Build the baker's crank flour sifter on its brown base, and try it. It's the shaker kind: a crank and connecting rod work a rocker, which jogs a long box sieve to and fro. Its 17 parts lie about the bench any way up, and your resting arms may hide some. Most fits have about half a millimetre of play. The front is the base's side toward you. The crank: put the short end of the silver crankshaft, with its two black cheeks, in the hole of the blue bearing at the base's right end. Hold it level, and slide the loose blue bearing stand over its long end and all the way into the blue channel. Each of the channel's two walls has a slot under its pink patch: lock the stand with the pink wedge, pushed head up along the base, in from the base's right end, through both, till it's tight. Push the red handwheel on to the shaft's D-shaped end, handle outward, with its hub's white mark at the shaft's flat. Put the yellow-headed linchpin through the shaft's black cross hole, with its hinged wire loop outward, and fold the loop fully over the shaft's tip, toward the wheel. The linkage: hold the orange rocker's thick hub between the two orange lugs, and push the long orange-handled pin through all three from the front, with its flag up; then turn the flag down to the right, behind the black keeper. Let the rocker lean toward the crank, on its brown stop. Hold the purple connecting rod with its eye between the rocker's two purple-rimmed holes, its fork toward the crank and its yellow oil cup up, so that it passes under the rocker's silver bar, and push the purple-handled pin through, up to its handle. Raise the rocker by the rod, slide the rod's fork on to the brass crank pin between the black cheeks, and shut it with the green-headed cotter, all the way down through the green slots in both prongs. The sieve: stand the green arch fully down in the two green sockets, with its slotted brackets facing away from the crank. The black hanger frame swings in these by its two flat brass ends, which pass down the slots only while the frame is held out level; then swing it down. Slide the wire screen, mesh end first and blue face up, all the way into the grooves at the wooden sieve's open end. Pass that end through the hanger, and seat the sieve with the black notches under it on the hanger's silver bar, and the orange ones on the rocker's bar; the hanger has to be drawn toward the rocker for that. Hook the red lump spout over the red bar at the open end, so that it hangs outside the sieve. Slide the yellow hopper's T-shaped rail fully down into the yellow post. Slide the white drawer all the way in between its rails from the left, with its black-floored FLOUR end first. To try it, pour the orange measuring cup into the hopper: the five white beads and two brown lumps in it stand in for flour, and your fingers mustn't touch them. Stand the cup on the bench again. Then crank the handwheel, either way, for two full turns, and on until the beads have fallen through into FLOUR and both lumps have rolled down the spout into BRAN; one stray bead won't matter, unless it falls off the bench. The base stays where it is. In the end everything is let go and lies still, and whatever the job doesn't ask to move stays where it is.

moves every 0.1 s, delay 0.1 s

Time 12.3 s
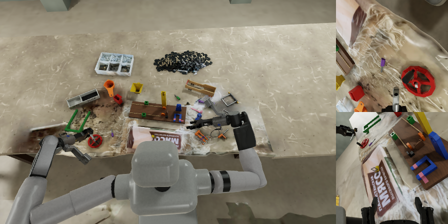C561 R528764373411546504536563569071e608752296 L389762360529577557435559453032e378687247

Re512483499 L568507518499506490490
R502504499 L569504517499507492490
R501503499 L570500516499508493490
Re508487499 L570498515499508493490
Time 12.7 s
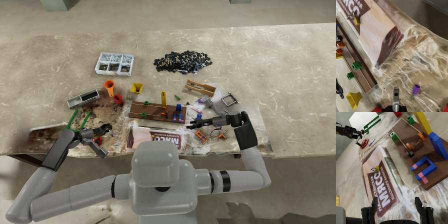C561 R529764373411546505536563569071e610748296 L415764368542573553439567457032e373695257

Re510483500 L570495514499509494490
R502503500 L571494512499510495490
L571491511499511496490
L572488509500512497490
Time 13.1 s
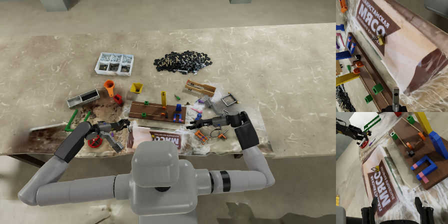C561 R528764373411546504536563569071e613744296 L441763374553572546439569462032e368709274

Re508484500 L572486507501512498490
Re510480500 L571487506500512499490
R503503500 L571488503500514502490e533547567
L571490501501515504490e541538568
